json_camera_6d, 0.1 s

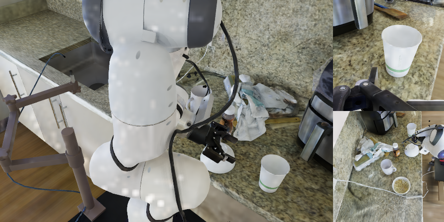R 225 130 918, 88 46 5, -26 58 -77, 89. Camera 816, 0 -78 -63
{"arm": {"position": [0.225, 0.130, 0.918], "rotation": [0.388, -0.665, -0.638, -0.262, 0.585, -0.768], "gripper": 0.089}}

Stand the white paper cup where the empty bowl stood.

{"arm": {"position": [0.238, 0.135, 0.913], "rotation": [0.424, -0.647, -0.634, -0.219, 0.606, -0.765], "gripper": 0.089}}
